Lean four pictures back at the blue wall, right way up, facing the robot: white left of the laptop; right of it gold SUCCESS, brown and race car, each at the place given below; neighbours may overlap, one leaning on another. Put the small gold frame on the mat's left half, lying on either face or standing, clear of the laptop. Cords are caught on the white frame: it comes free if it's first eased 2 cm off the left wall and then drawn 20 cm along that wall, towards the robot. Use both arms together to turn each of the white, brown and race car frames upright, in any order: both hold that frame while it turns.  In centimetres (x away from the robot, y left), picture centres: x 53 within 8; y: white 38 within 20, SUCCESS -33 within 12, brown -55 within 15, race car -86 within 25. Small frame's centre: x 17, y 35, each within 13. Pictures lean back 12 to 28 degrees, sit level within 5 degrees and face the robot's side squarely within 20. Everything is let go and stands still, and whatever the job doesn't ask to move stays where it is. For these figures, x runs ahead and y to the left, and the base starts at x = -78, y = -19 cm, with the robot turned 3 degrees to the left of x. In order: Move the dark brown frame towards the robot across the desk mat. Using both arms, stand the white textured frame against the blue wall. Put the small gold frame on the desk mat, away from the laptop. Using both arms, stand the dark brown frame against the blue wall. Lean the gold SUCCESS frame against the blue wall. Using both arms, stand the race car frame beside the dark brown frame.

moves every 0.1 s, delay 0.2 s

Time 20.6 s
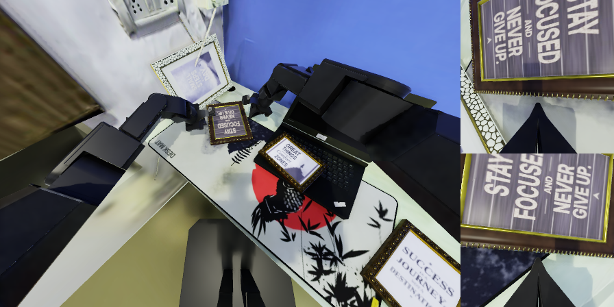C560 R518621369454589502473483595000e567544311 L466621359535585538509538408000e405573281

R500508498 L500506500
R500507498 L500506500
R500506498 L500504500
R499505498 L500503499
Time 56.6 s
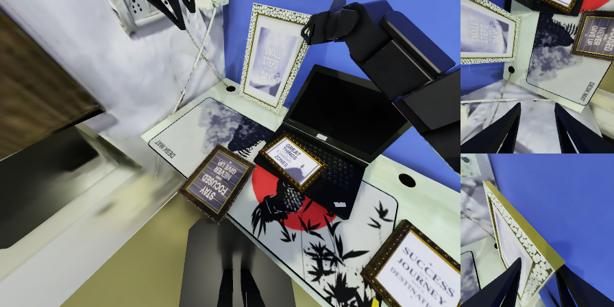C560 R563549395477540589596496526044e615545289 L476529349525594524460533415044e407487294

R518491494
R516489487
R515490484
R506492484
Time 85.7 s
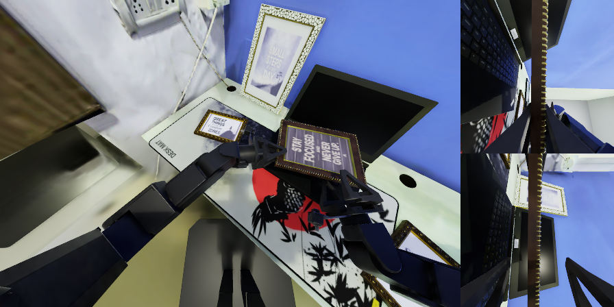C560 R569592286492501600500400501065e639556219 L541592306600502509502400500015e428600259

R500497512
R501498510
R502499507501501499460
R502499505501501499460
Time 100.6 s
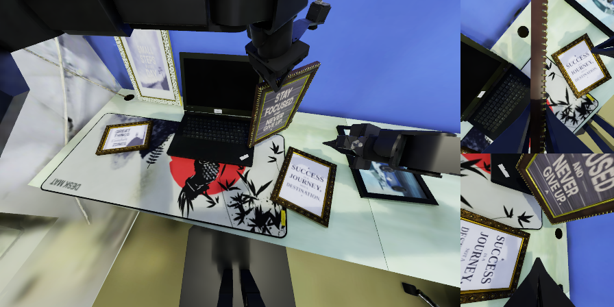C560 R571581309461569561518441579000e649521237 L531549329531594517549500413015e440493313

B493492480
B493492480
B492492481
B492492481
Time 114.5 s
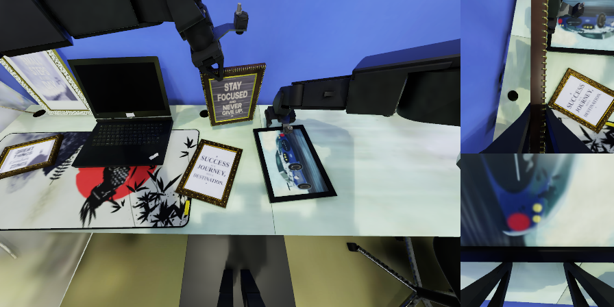C560 R549624358500600510400501491069e589529309 L491560348532593517519511402015e409503301

R502496467494500501500
R502496467494500501500
R502496467494500501500
R503496468495500500500
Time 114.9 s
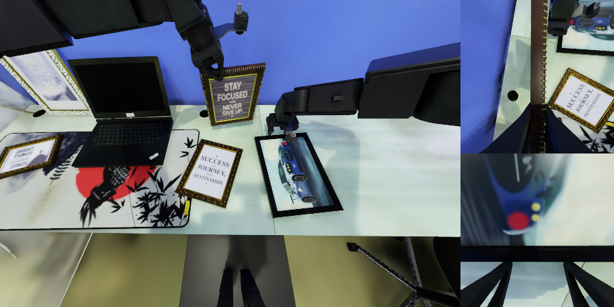C560 R550625346501600503400501491069e593528307 L491560348532593517519511402015e409503301

R502496468495499500500
R502496467495500501500
R503496466494500501500e516501491
R503496467494500501500
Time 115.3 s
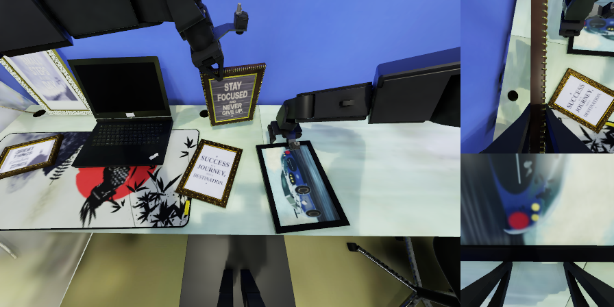C560 R550624333502600496400502491069e598528305 L491560348532593517519511402015e409503301

R501498467495500501500
R499496469495500502500
R498494470495500502500
R499484485497501502500
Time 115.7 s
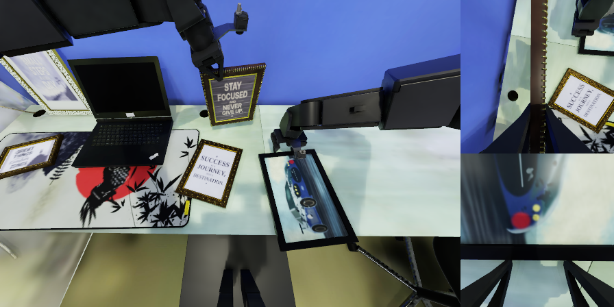C560 R552624323503599490401502490069e601528303 L491560348532593517519511402015e409503301

R497476498498500502500
R498471507
R499469514
R499479509
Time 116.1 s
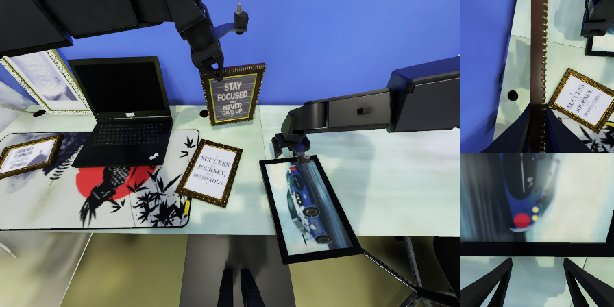C560 R551619319503599486401502490069e603526302 L491560348532593517519511402015e409503301

R500488504
R500491502
R500491502
R500492502
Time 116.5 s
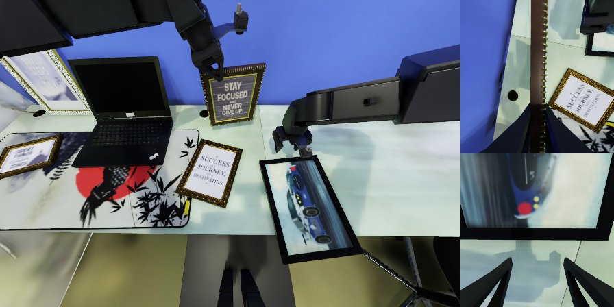C560 R551616321503599487401502489069e603523302 L491560348532593517519511402015e409503301

R500492502
R500493503
R500495502
R500498500
hold
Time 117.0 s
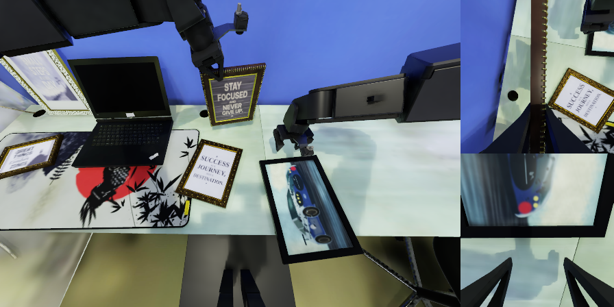C560 R551614321502599487400501490069e604522302 L491560348532593517519511402015e409503301

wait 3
L508501505501501500490
L517503510502502500490
L528506516502504501490
L536508516502506501490
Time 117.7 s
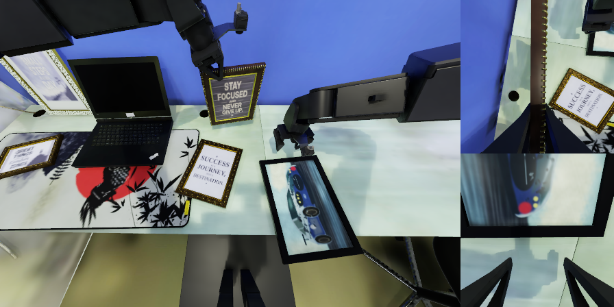C560 R551614321502599487400501490069e604522302 L491559351532593519519514403015e412502302

L529508514501503500490
L526509514501503500490
L528511517502504500490
L531510517502503500490e534512513
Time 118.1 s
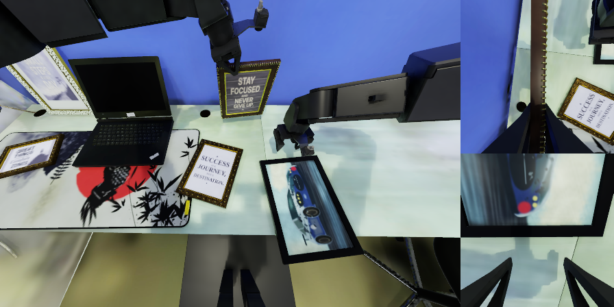C560 R551614321502599487400501491069e604522302 L503560356533592520511518402015e423503308

L534510516501504500490e536512513
L535509517501504499490
L531507518502502500490
L529505516502503500490
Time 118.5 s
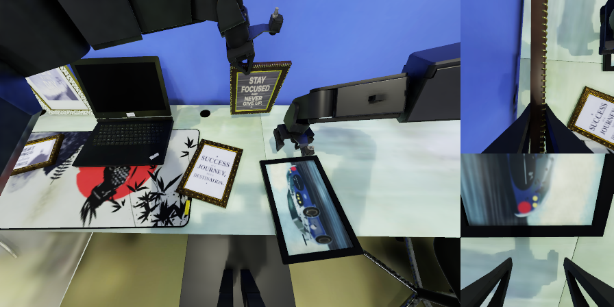C560 R551614321502599487400501490069e604522302 L513564363534592521505521402015e433505311

L527507517502503500490
L523510514501501500490
L519513510501501501490
L510517505
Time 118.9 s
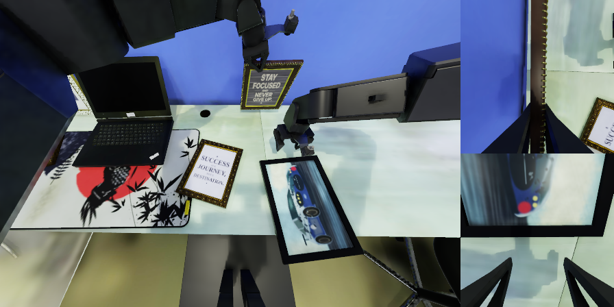C560 R551614321502599487400501490069e604522302 L525565370535591523500525403015e447507314

L506519502
L503519498
L504516496e502514501
L506511496499501500514e502511501
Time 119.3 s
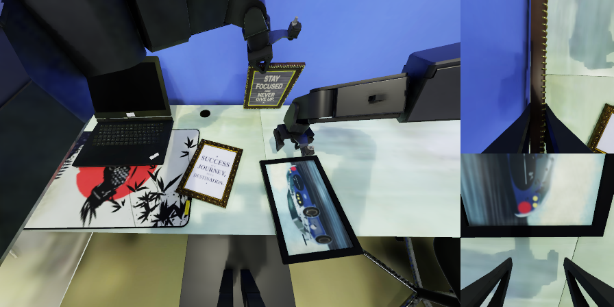C560 R551614321502599487400501490069e604522302 L526570372534591524500525403015e452509315

L507505495498501498510
L506504496499501499508
L505504496
L504505496
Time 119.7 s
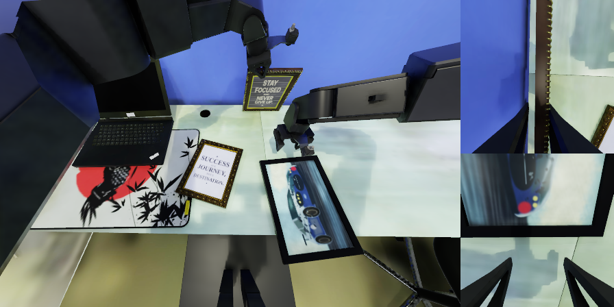C560 R551614321502599487400501490069e604522302 L526571372535591524500526403024e452511315

L504505496
L504503500501500500500
L504501505503498500500
L503500509504496499507
L502499512505496499507
L501499514506495499508
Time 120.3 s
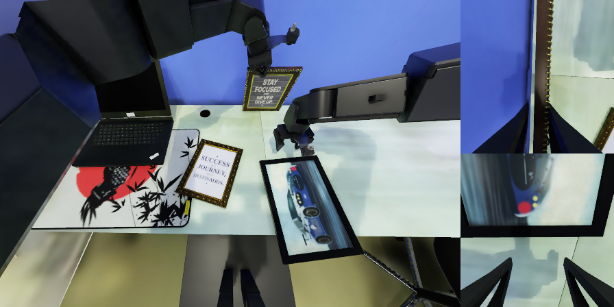C560 R551614321502599487400501490069e604522302 L527571374534590528502529404025e452511315

L502499517507494499505
L501501517507494499508
L501503518508493500506
L500504518508493501509
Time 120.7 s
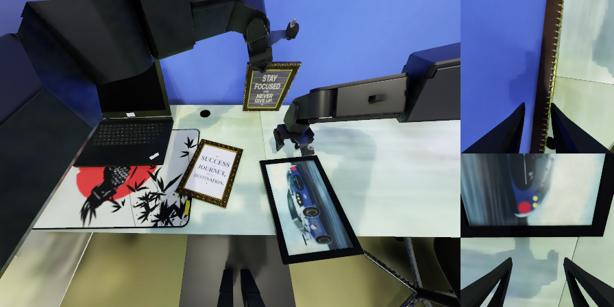C560 R551614321502599487400501490069e604522302 L527569381534585540511539408035e453511315

L500505517507494501506
L500504517504495501506
L498504517502495501500
L496501518501495501500e516504500
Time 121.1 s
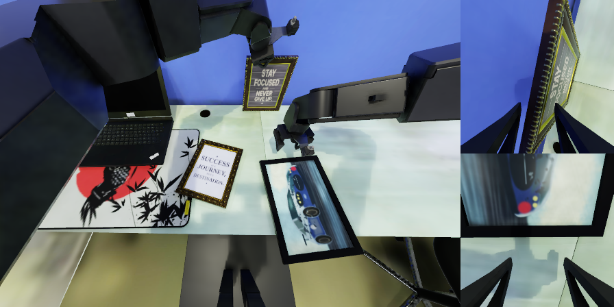C560 R551614321502599487400501490069e604522302 L528568389530580553519549415044e456512315

L495501517499496501500
L496500514498496499500
L496499513499496500500
L494492508
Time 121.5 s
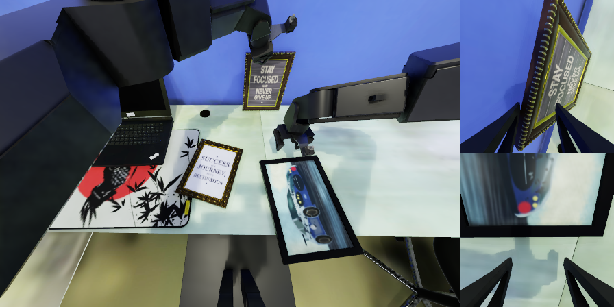C560 R551614321502599487400501490069e604522302 L527568396526580555522550416047e463512315

L492486504
L491481497
L490477494
L493477486
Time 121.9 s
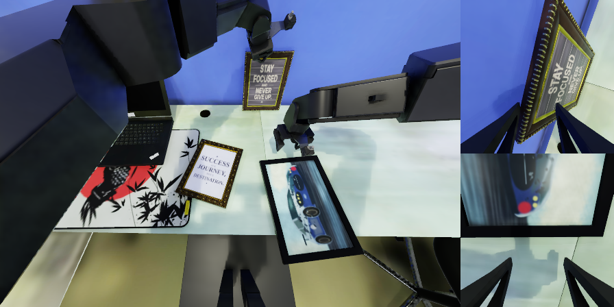C560 R551614321502599487400501491069e604522302 L526567397524581554524549416047e464512315

L497479478
L503487482500504500500
L505494490500504500500
L503498496
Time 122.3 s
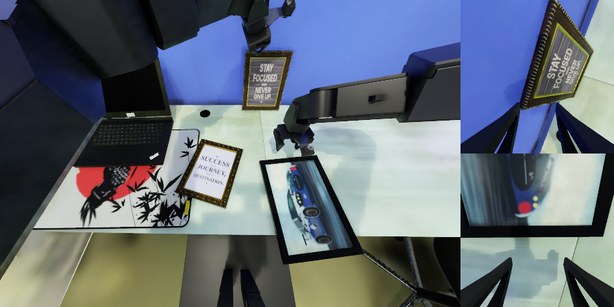C560 R551614321502599487400501490069e604522302 L522559393524580555525549417047e455509315

L502498497
L503498497
L502498497e497503500
L502498497e497503500
L502501498
hold
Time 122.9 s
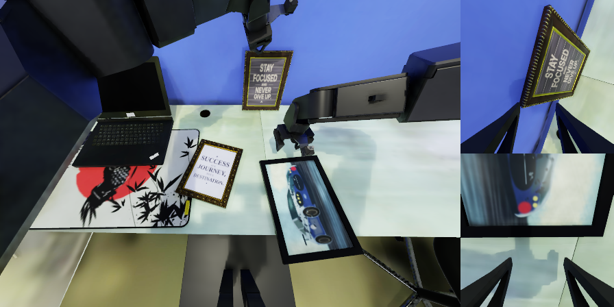C560 R551614321502599487400501490069e604522302 L523557392524580555524549417047e453508315

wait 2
R499498501499503502500 L500501490
R498498501499506503500 L499501481
R500497503500511504489 L497504467
R501499500498514505489 L493508459499503499500
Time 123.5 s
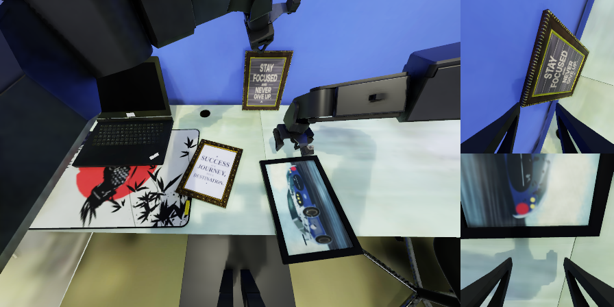C560 R550613321500599486400499492069e605522301 L523557390524580555524550417047e451509315

R500502497497516507483 L487515452497507499500
R499504496496518507490 L480520450495509499500
R500502498496519507485 L470526458495509499492e451525489
R500502501497519508490 L464529465495509499492e451525486
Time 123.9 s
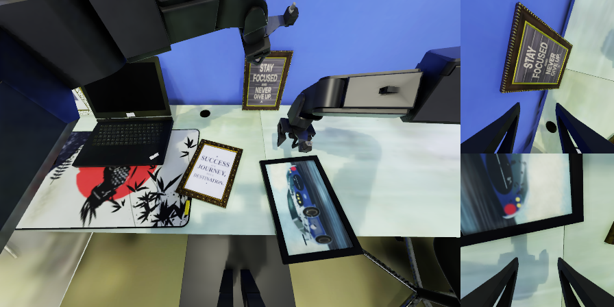C560 R548609321487598486402489515047e610526297 L517561372527581551520547414047e435514312

R501502502497519508485 L462532469494509498490
R503503500496519507490 L461529471494509499494
R502502501496519507485 L460529472494509500491
R501501501496519507490 L460532471494509500494
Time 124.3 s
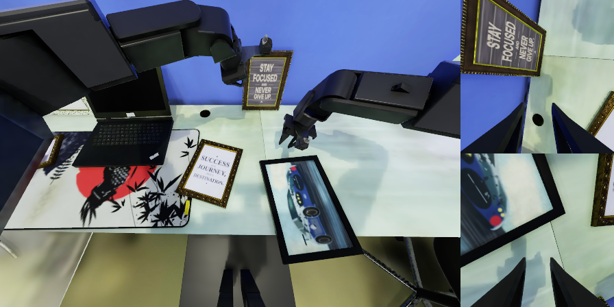C560 R547607321474596487409480536029e615532292 L505571361535584542510541409035e419521308

R501503501497520507487 L459533472494508500491
R499503500497520507492 L458533472494508501494
R496505497495520506489e506523484 L458532473495508501491e469515476
R492506498496520505494e503518488 L459532472494508500494e471516475
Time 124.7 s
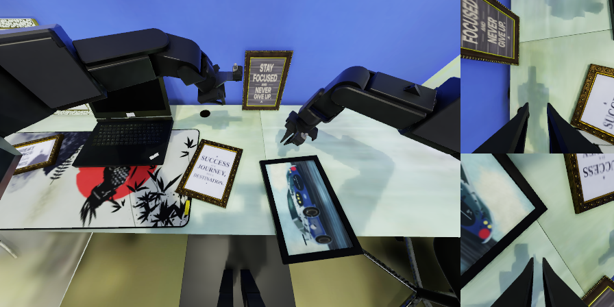C560 R545605322460592494426472561006e619543285 L488584348541587528495533406021e403525299

R494508500497520501500 L460532472493507499492
R488511493495520502500 L459529475495507500495
R483513492495519502500 L462526477495506500495
R480511490495518501500e497509497 L466526477495505500500
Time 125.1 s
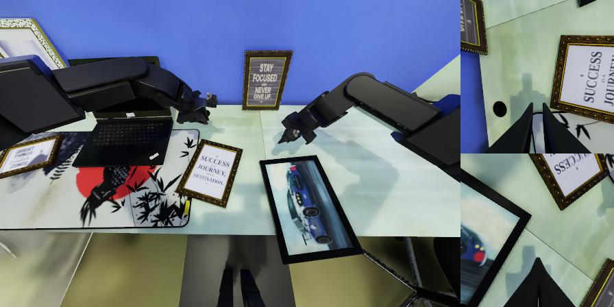C560 R540604321455589504448471580000e620550280 L473597337545588515482526405010e393530290

R477512486495517501500e495511499 L472524483496505501493
R475513479494514501500 L476523485496503501495
R472512477494514501500 L482524492498501501500
R469511479495514502500 L482528494498500501500
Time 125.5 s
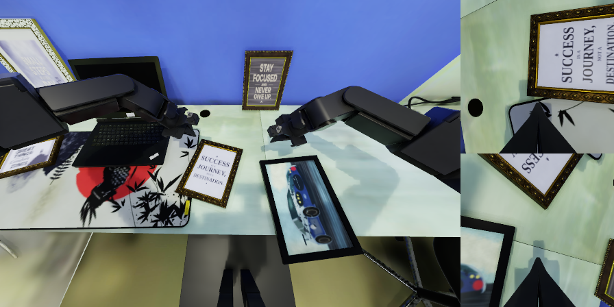C560 R534604322455588514473472592000e620554279 L464604329547588507474521406000e387532284

R467510477495514503500 L487528497
R468510477494515503500 L489525500498498502500
R468507478495514503500 L492516503
R469505480496513503500 L494508504e501507499
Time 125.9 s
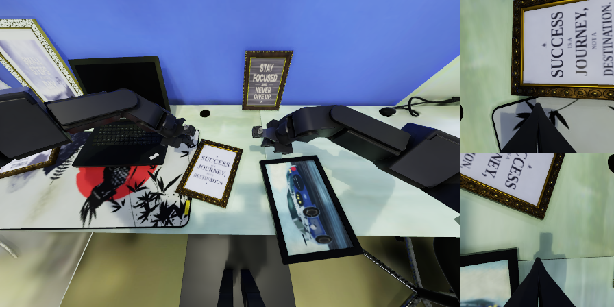C560 R524607318460589523503477597000e615563278 L460614325547588504471519406000e387535283

R473504484497511504500 L497504504
R477506486497509503500 L499504504
R483514488497508502500 L498502505
R483521489498506502500 L497502505
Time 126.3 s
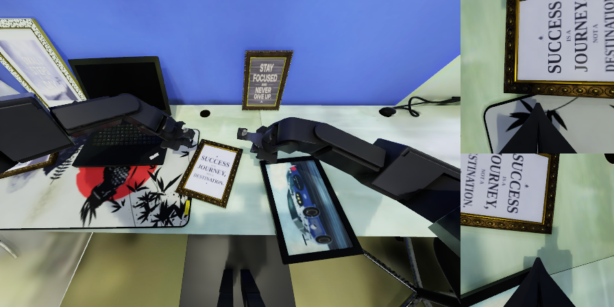C560 R516608314462589526520480596000e609571277 L459616325547588503472518406000e387537282

R490526490498504501500 L498502503
R493528491497501500500 L499501502
R499522494497501499500e497503499
R499517495497500498500e498501501
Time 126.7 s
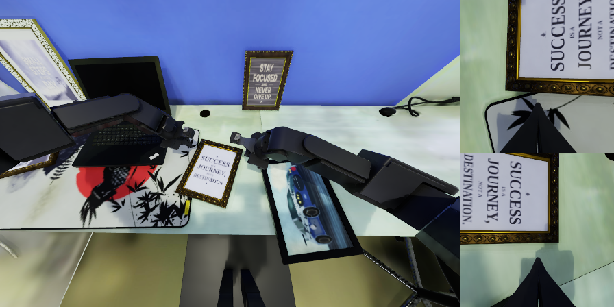C560 R512612313461587530528481594000e605577275 L459616326546589504472519406000e387537282

R500511495
R501508499
R501508499
R501508499
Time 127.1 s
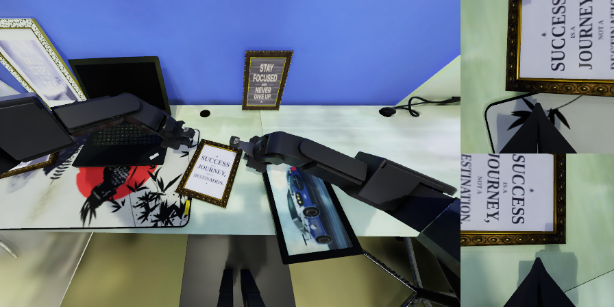C560 R511615311461588528528482594000e605578274 L459616326546589504473518406000e387537282

R500506498
R499504498
R499502499
hold
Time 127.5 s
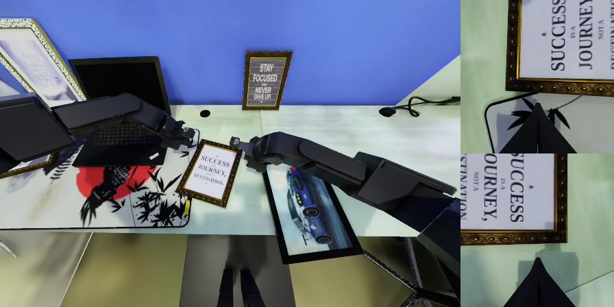C560 R511616311463589528528482594000e605578274 L459616326546589504473518406000e387537282

hold
hold
hold
hold
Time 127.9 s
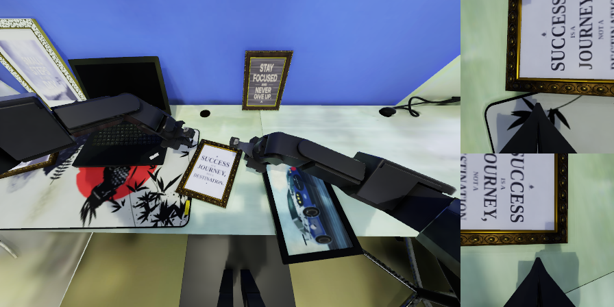C560 R511616311463589527528483594000e604578275 L459616326546589504473518406000e387537282

hold
R499503499 L500502501
R499506500500501500500 L499504502
R498509499 L499505502500501500500
R498510497499501501500 L500505502
R499510497 L501506501
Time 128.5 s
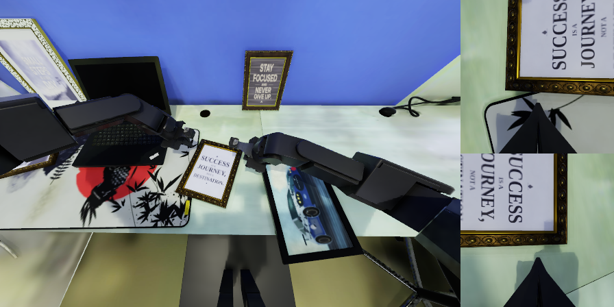C560 R511618312463588529528481594000e604578274 L458617327546589504472519406000e387538283

R499510498 L501507499
R499509499 L501507499
R498509497 L502507499
R498509497 L503508499
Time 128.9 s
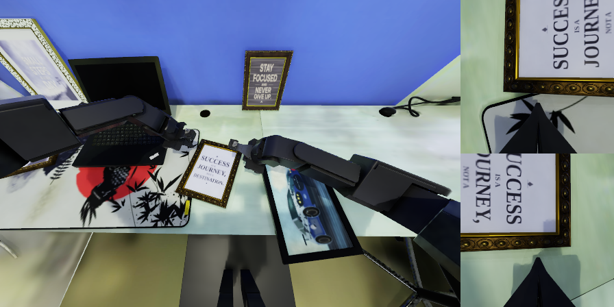C560 R510620312463588529529482594000e603579274 L459620327546589504471519406000e388539283

R497509497 L502507498
R498508498 L501507499
R499508498 L500507499
R500508498 L500507498
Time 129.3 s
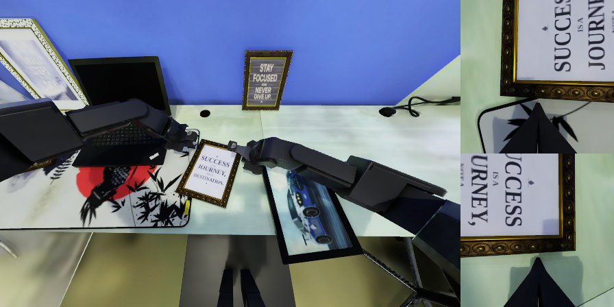C560 R509623312463588529529482594000e602580274 L460622327546589504472519406000e389540284

R499507497 L500506498
R499505496 L499504499
R500500500500500500500 L500500500
hold
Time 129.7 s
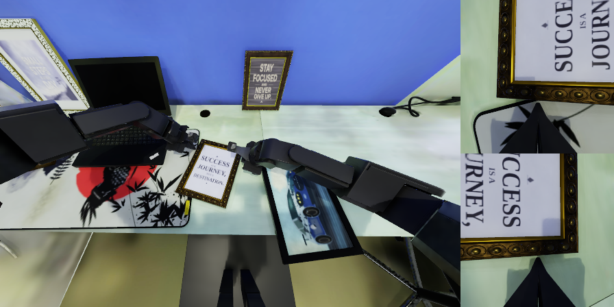C560 R509624313463588529529482594000e602580274 L460623327546589504472519406000e390541284

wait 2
R497499499 L503499499
R495498498 L505498498
R492497498 L509498495
R491497499 L514498493
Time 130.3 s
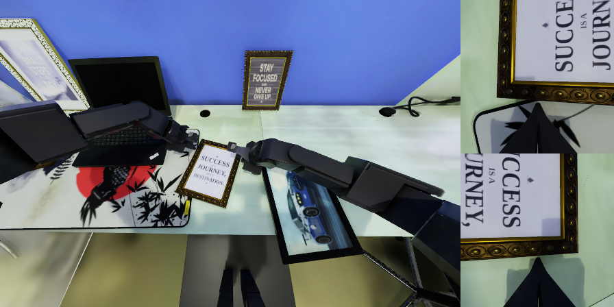C560 R509624313463588529529482594000e602581274 L460623327546589504472518406000e390541284

R490496500 L518497490
R489494500 L523495485499503498500
R487492500 L526494483499504496500
R485490500 L529492482499505495500
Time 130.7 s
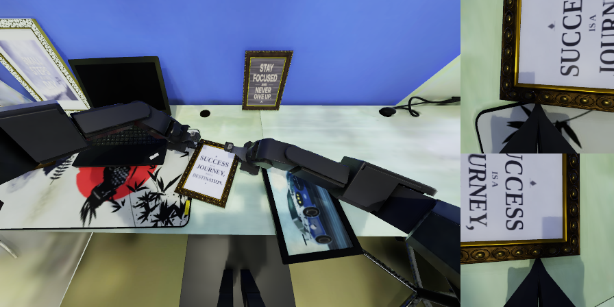C560 R507624312465589528530482594000e600582274 L460623328542590507475519405000e390541284

R486484501500499503500 L528486482498506495500
R486477501501498504500 L528479482498506494500
R486469502502498505500 L527471483499507493500
R486462503503498505500 L525467484499507493500
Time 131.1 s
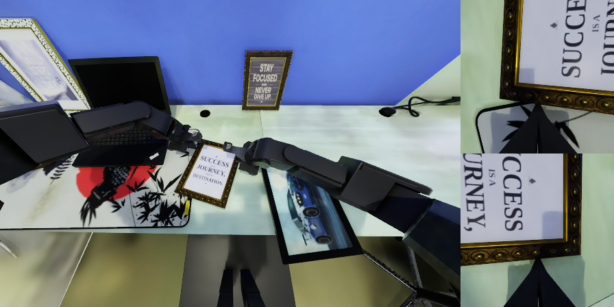C560 R508624312468591527530483594000e599582275 L461623328540591507477518404000e390541284

R484464504504497507500 L525473488500507494500
R483470505504497508500e497492511 L524483489501506494500
R484476504503498507500e497494509 L524488487500506494500
R485477504504497506500 L524491484499507494500
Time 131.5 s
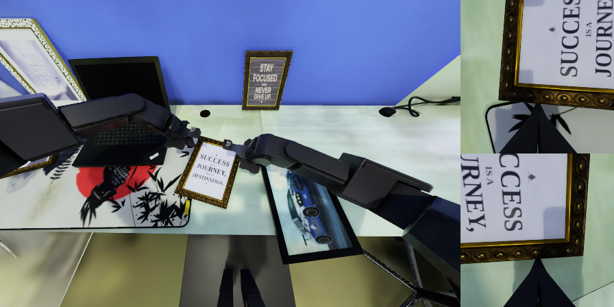C560 R508620312470592526531484594000e599581276 L461616327541591507476518405000e388538284

R485479502504497506500 L525491484499507494500
R486479502504497506500 L525491484499507495500
R485479502504497506500 L525491484499507495500
R486479502504497506500 L526491484499507494500
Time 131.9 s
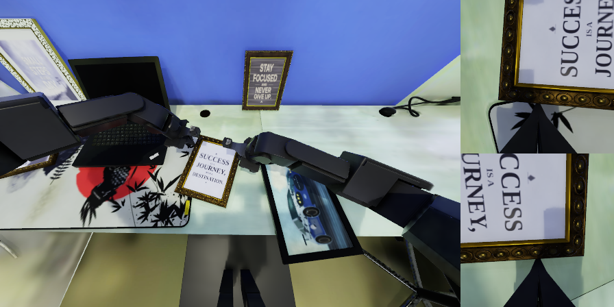C560 R508619312470592526531484594000e599580277 L461616328541591507476518405000e388538284

R485471506507496505500 L525482488502506493500
R485464511510496505500 L524473491505505493500
R484451518514494504500 L522461496509504492500
R483445521516493503500 L522455498511504491500
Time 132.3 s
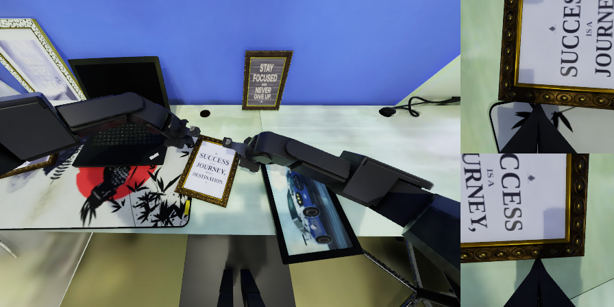C560 R508617314470591528530481593000e598579279 L460614328541591511478521405000e387537282

R482441523518492504500 L520449502514504491500
R480442520518492504500e495471529 L519449502514504492500
R480442518517492503500e494470529 L520450500514504492500
R482442518518491502500 L521451500514505492500
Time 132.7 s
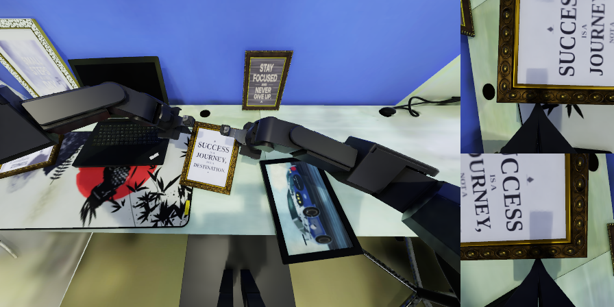C560 R508605322471586541525465590000e598573284 L459602333544586526482536408000e383533278

R482445518517491503500 L522452500514505493500
R481446517516491502500 L521453503515504493500
R480446523518491503500 L520455506515504493500e496500494
R478449525518491503500e492469521 L519459508514504494500e498502496
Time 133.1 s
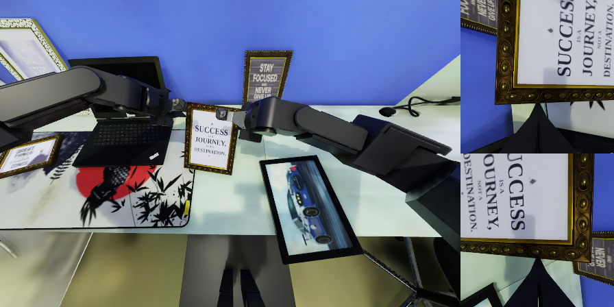C560 R507588332472577557516445582000e598562293 L458584341546576546489557418000e378529273

R480459527515493502500e491472520 L521465510513504494500
R480465528514492501500 L521475509512505495500
R480473519510493502500 L522483503508506495500
R478475520510493503500 L522487507507505495500
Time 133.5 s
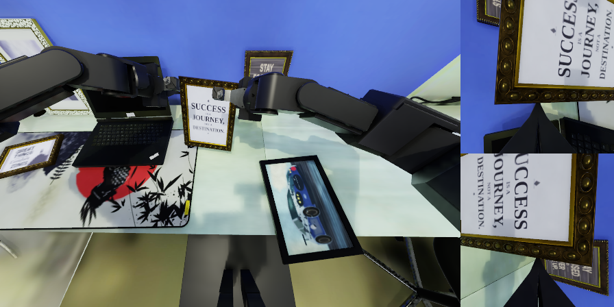C560 R505575345468565569510430570000e597553298 L455571352545563563494573432000e377529271

R475476525511492503500 L521487516509504496500
R477479520509493502500 L523490512506504496500
R477480521509493502500 L524491513507504496500
R475480525510492502500 L524491518509504496500
